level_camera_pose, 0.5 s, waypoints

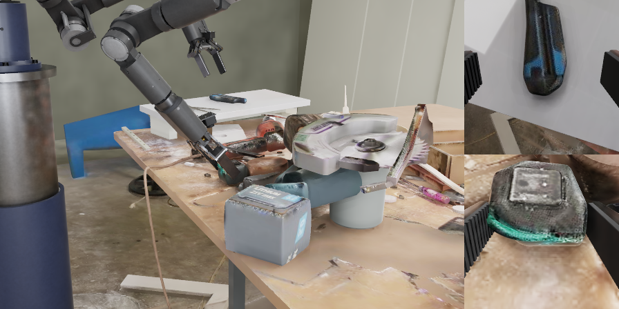R -11 320 1063, 57 77 29, 46 -1 -89, 61. L -50 190 1612, 41 87 -26, -57 2 -82, 74. Camera 348, 0 26 96, 100 0 0
R497580516557577529546499411061 L488547653541587474443502418074

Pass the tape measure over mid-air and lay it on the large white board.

R494562524557577529546499411020 L487548653540588474443501418075
